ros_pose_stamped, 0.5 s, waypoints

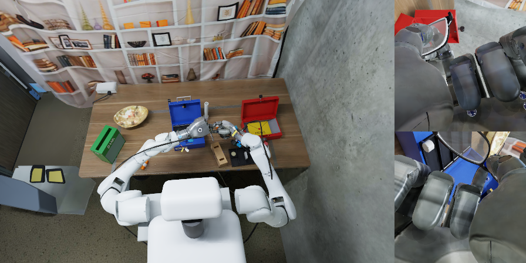R 458 -120 231, -5 93 -37, -81 18 56, 4, tips -48 -154 230, -49 -164 229, -27 -142 136, -6 -143 132, 16 -145 129. L 469 -107 261, 69 -30 -66, 21 -79 57, 2, tips -42 163 220, -42 173 222, -21 153 127, 0 156 123, 20 157 118. Camera -143 -14 1345, 47 -3 -88, -8 -100 -1
right_pose: {position: {x: 0.4576, y: -0.1197, z: 0.2309}, orientation: {x: -0.388, y: 0.732, z: 0.508, w: 0.236}}
right_gripper: {position: 0.0036}
right_thumb: {thumb_x: -0.0483, thumb_y: -0.1543, thumb_z: 0.2297}
right_index: {index_x: -0.0489, index_y: -0.1637, index_z: 0.2293}
right_middle: {middle_x: -0.0267, middle_y: -0.1419, middle_z: 0.1365}
right_ring: {ring_x: -0.0057, ring_y: -0.1435, ring_z: 0.1321}
right_little: {little_x: 0.0158, little_y: -0.1452, little_z: 0.1285}
left_pose: {position: {x: 0.4687, y: -0.1067, z: 0.2615}, orientation: {x: 0.889, y: 0.207, z: 0.329, w: 0.244}}
left_gripper: {position: 0.0023}
left_thumb: {thumb_x: -0.0420, thumb_y: 0.1628, thumb_z: 0.2204}
left_index: {index_x: -0.0420, index_y: 0.1729, index_z: 0.2219}
left_middle: {middle_x: -0.0214, middle_y: 0.1531, middle_z: 0.1275}
left_ring: {ring_x: -0.0004, ring_y: 0.1559, ring_z: 0.1231}
left_little: {little_x: 0.0202, little_y: 0.1573, little_z: 0.1182}

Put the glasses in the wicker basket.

right_pose: {position: {x: 0.4569, y: -0.1191, z: 0.2310}, orientation: {x: -0.386, y: 0.732, z: 0.509, w: 0.235}}
right_gripper: {position: 0.0302}
right_thumb: {thumb_x: -0.0549, thumb_y: -0.1416, thumb_z: 0.2352}
right_index: {index_x: -0.0532, index_y: -0.1759, index_z: 0.2339}
right_middle: {middle_x: -0.0266, middle_y: -0.1419, middle_z: 0.1365}
left_pose: {position: {x: 0.4687, y: -0.1068, z: 0.2625}, orientation: {x: 0.888, y: 0.208, z: 0.329, w: 0.245}}
left_gripper: {position: 0.0000}
